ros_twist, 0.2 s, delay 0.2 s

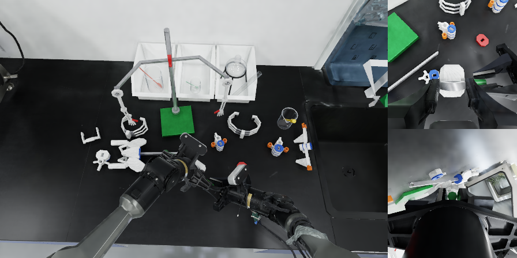R 386 -55 78, 38 84 -39, -73 53 43, 14. L 420 -4 125, 37 -32 -87, -59 -81 4, 35. Camera 170 -13 839, 47 2 -88, 4 -100 0

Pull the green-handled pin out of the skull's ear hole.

right_twist: {linear: {x: -0.033, y: -0.044, z: -0.004}, angular: {x: 0.00, y: 0.00, z: 0.00}}
right_gripper: {position: 0.013}
left_twist: {linear: {x: 0.000, y: 0.000, z: 0.000}, angular: {x: 0.00, y: 0.00, z: 0.00}}
left_gripper: {position: 0.000}
